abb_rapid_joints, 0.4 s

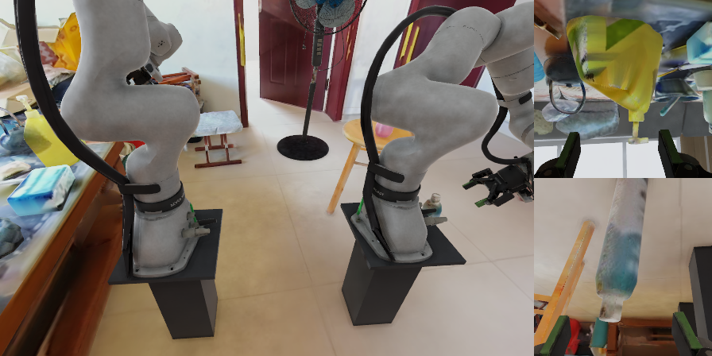R joints -44 59 -37 -99 51 99 -9, 178 -744 246, 19 62 -76, -98 18 -10, 91. L joints 5 10 6 -121 57 104 51, 460 596 574, -32 78 -54, -92 -39 -1, 73. Camera -524 66 847, 82 -5 -57, -6 -100 0
T_ROB_R: MoveAbsJ [-44.1,59.3,-36.8,-99.0,50.9,99.1,-8.6], vmax, fine, tool0;
T_ROB_R: g_MoveTo 90.8;
T_ROB_L: MoveAbsJ [4.7,10.2,6.2,-120.9,56.8,103.9,50.6], vmax, fine, tool0;
T_ROB_L: g_MoveTo 72.8;

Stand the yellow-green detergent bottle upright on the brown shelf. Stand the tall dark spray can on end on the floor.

T_ROB_R: MoveAbsJ [-49.9,68.0,-33.6,-89.1,52.9,95.3,-1.1], vmax, fine, tool0;
T_ROB_L: MoveAbsJ [4.6,10.4,6.2,-120.1,57.2,102.8,52.1], vmax, fine, tool0;
T_ROB_L: g_MoveTo 72.5;
